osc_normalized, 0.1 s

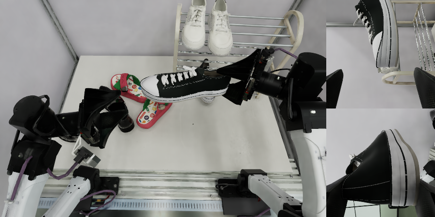R 217 -137 453, 49 86 -11, -3 -11 -99, 73. L 138 135 439, 14 -99 2, 0 -3 -100, 86. Camera -119 15 861, 51 1 -86, 2 -100 -1

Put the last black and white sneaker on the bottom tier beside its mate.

[0.000, 0.002, 0.000, 0.001, -0.004, 0.005, 0.26, 0.000, 0.000, 0.000, 0.000, 0.000, 0.000, -1.00]
